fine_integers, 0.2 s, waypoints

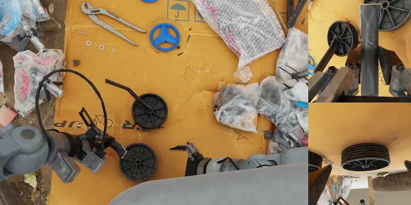R 198 -10 51, 22 71 -67, -95 30 1, 101. L 275 138 134, 14 -52 -84, -59 64 -49, 22. Camera 98 38 1170, 25 -3 -97, -12 -99 0
19759,-975,5062,-14065,19315,6423,10120,27484,13762,13412,9890,-28068,8643,2180

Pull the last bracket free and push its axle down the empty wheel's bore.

19787,-964,5074,-14053,19300,6435,10140,27300,11639,12718,9317,-28762,6542,0
